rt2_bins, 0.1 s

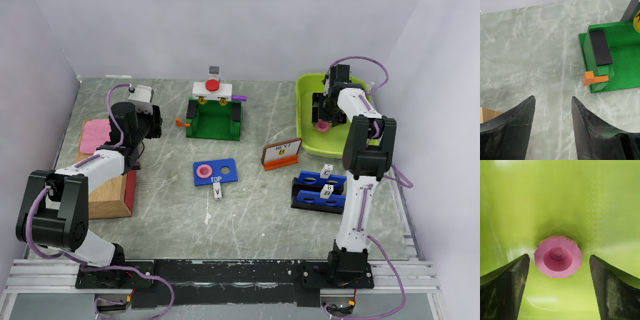R 523 -336 34, 43 -4 -90, -6 -100 1, 65. L 438 234 149, 92 -18 -35, -19 -98 0, 41. Camera -178 0 946, 51 -3 -86, -1 -100 4

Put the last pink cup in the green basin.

0 128 128 135 128 126 128 67 128 128 128 128 128 128 141
